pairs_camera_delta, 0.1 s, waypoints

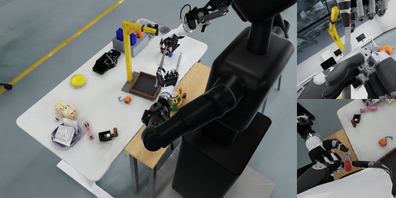R 79 -217 1204, -44 89 13, -53 -37 76, 20, tips -15 123 191, -16 171 200, -26 128 150, -48 134 143, -69 139 137. L 56 -154 1225, -57 -77 29, 58 -13 80, 14, tips 57 138 190, 60 175 200, 60 135 146, 80 139 136, 101 145 128. Camera 1143, 0 -62 -78

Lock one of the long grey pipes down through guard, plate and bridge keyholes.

R: position x=-2 y=+9 z=+3 rotation rx=-0.1 ry=+0.0 rz=-0.2 grip=+6 thumb thumb_x=+0 thumb_y=+1 thumb_z=+0 index index_x=+0 index_y=+0 index_z=+0 | L: position x=+0 y=+0 z=+0 rotation rx=-0.1 ry=+0.0 rz=+0.0 grip=-14 thumb thumb_x=+0 thumb_y=+0 thumb_z=+0 index index_x=+0 index_y=+0 index_z=+0
